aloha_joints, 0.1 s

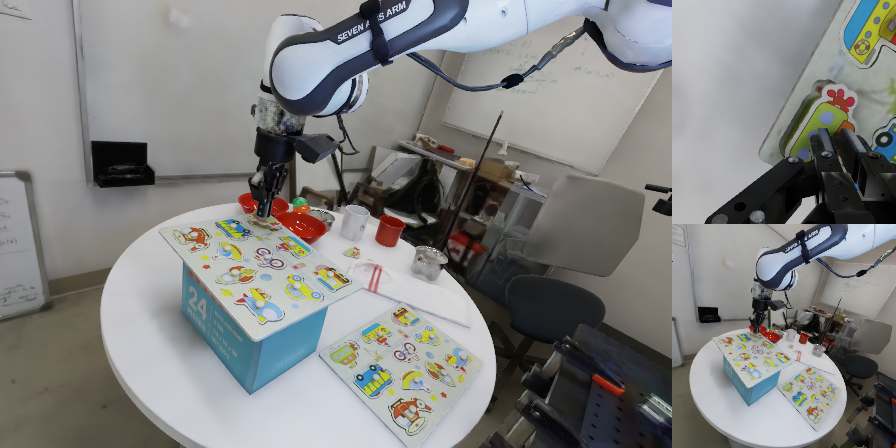R joints -1 55 15 -75 -15 128 -11, 733 128 199, 0 2 -100, -48 88 1, 12. Camera 254 499 485, 56 -72 -42, -69 -68 24
[-0.025, 0.952, 0.264, -1.311, -0.268, 2.228, -0.192, 0.14]

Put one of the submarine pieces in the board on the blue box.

[-0.019, 0.966, 0.259, -1.285, -0.283, 2.205, -0.178, 0.00]
